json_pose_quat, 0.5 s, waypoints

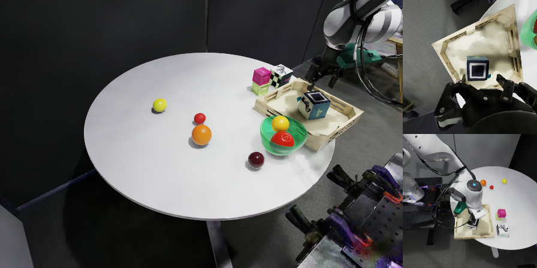R 510 -296 120, 1 0 -100, 40 92 0, 88. Camera 215 512 603, 55 -45 -70, -62 -78 1
{"arm": {"position": [0.510, -0.296, 0.120], "rotation": [0.006, 0.204, 0.979, 0.001], "gripper": 0.088}}

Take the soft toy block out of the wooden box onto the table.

{"arm": {"position": [0.515, -0.302, 0.114], "rotation": [0.002, 0.194, 0.981, 0.001]}}
